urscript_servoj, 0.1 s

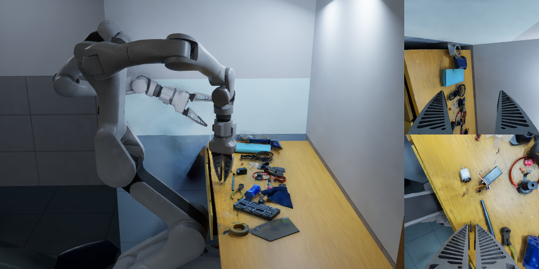R joints 23 -24 -125 -101 93 -60 7, 440 -90 25, 0 1 -100, 96 -29 0, 12. L joints 154 -18 -14 -164 -97 22 24, 360 260 179, 93 0 -37, 37 -2 93, 119. Camera 539 -1766 817, -10 93 -34, 99 11 0
servoj([0.3969, -0.4261, -2.1779, -1.7666, 1.6250, -1.0504, 0.1275]) # right
rq_move(230) # right
servoj([2.6914, -0.3144, -0.2418, -2.8577, -1.6942, 0.3786, 0.4237]) # left
rq_move(2) # left

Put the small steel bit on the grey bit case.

servoj([0.3830, -0.4207, -2.1822, -1.7578, 1.6218, -1.0426, 0.1259]) # right
rq_move(229) # right
